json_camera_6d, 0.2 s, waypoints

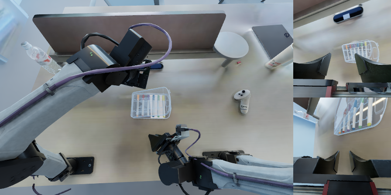R 35 178 536, -44 -58 69, 75 19 64, 36. L -63 -79 484, 8 -27 96, 97 24 -1, 85. Camera 625, 0 -36 -93
{"right": {"position": [0.035, 0.178, 0.536], "rotation": [0.500, -0.795, -0.344, 0.746, 0.194, 0.637], "gripper": 0.036}, "left": {"position": [-0.063, -0.079, 0.484], "rotation": [0.229, -0.932, -0.279, 0.970, 0.242, -0.012], "gripper": 0.085}}

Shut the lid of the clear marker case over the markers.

{"right": {"position": [0.038, 0.178, 0.522], "rotation": [0.431, -0.793, -0.431, 0.778, 0.084, 0.623], "gripper": 0.037}, "left": {"position": [-0.048, -0.061, 0.508], "rotation": [0.121, -0.964, -0.238, 0.992, 0.123, 0.006], "gripper": 0.087}}
